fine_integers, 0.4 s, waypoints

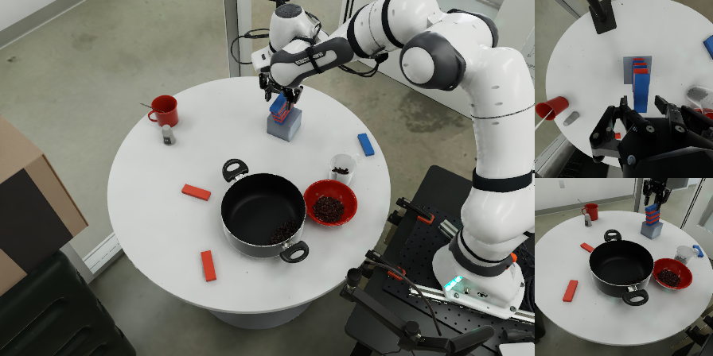R 674 -205 185, 6 0 -100, -100 -5 -6, 63. Camera 170 679 1243, 30 -48 -82, -85 -53 1
67415,-20534,18502,-22455,21356,-721,6344

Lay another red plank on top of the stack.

67635,-19581,22069,-22520,21306,-724,8819
